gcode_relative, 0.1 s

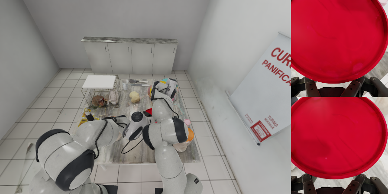R 596 -165 220, -28 25 -93, 56 83 5, 80. L 448 -73 208, 30 -22 -93, -55 -84 2, 80. Camera -71 -50 1129, 70 1 -72, 5 -100 3

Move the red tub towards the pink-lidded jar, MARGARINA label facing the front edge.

T1 G91 G1 X-0.6 Y-4.4 Z-1.2 A-0.1 B0.2 C1.8 S79.9
T2 G91 G1 X-2.2 Y-7.9 Z-0.6 A0.0 B0.1 C1.8 S79.9
